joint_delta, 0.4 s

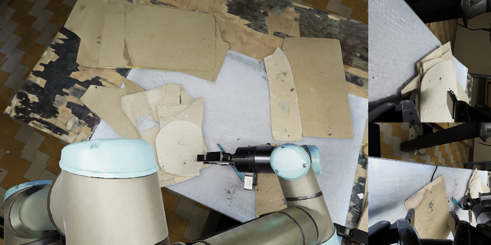R joints 38 -82 120 -87 -61 -60, 385 -374 103, 3 75 -66, 3 66 75, 54. L joints 34 -45 77 -64 -77 -81, 425 34 43, -28 81 -51, -17 48 86, 45. Camera 326 61 767, 25 11 -96, 40 -92 0

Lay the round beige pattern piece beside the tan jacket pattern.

R500469475547497503533 L501495514490501501460
